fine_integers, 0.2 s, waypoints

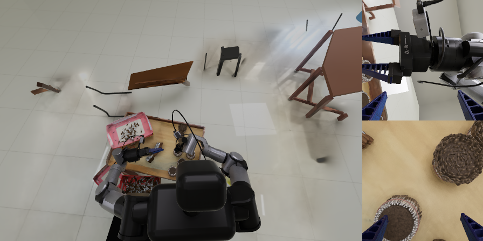R 409 14 83, 34 24 -91, 58 -81 0, 87. L 344 149 204, 20 -98 7, -20 3 98, 87. Camera 27 40 1240, 45 -3 -89, -5 -100 1
40880,1404,8343,-28079,-9018,-6209,8740,34405,14859,20377,15089,74,3154,8686

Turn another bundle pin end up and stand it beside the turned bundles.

42697,1279,8191,-28319,-8047,-6944,8762,34410,14855,20384,15087,53,3142,8778
